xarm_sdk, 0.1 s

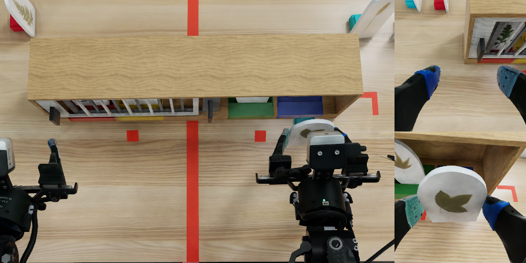R 284 -184 106, 87 -3 -48, 1 -100 8, 62. L 265 228 128, 83 0 -56, 1 -100 0, 63. Camera 135 -14 822, 21 0 -98, -1 -100 0
right.set_servo_cartesian([283.8, -183.7, 106.4, 170.6, -60.7, 8.6])
right.set_gripper_position(558)
left.set_servo_cartesian([264.6, 228.1, 127.6, 179.8, -56.2, 0.5])
left.set_gripper_position(571)

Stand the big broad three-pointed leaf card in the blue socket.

right.set_servo_cartesian([309.0, -192.1, 88.3, 169.2, -60.2, 9.8])
right.set_gripper_position(446)
left.set_servo_cartesian([264.6, 228.2, 127.6, 179.9, -56.2, 0.5])
left.set_gripper_position(578)
